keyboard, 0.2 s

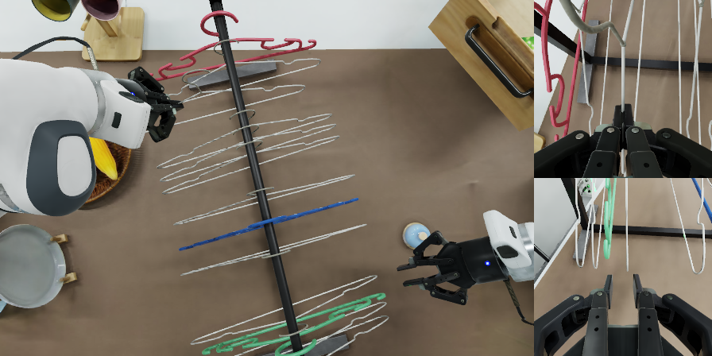R 274 697 -80, -73 63 -26, -32 2 95, 28. L -176 613 237, 37 88 31, 34 19 -92, 3. Camera 874, 0 99 16, 100 0 0

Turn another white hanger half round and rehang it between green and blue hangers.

R> a11 f9 s3 x1 L> d12 f6 w5 x3
